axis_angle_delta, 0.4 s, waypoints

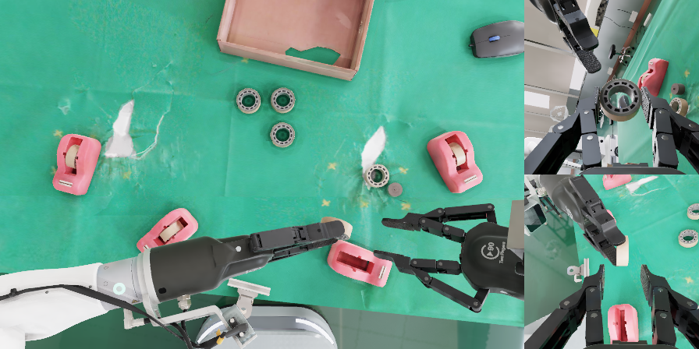R 398 -148 210, 10 84 -54, 89 -32 -32, 38. L 401 -86 173, 23 -97 -11, -32 3 -95, 42. Camera 451 2 709, 5 1 -100, 1 -100 -1

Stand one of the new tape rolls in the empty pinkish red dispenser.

right position: 0.3 2.0 -1.4; rotation: 0.68 -0.70 0.20 0.2; gripper: 3.2
left position: 0.0 0.0 0.0; rotation: -0.33 -0.34 -0.88 0.1; gripper: 3.1
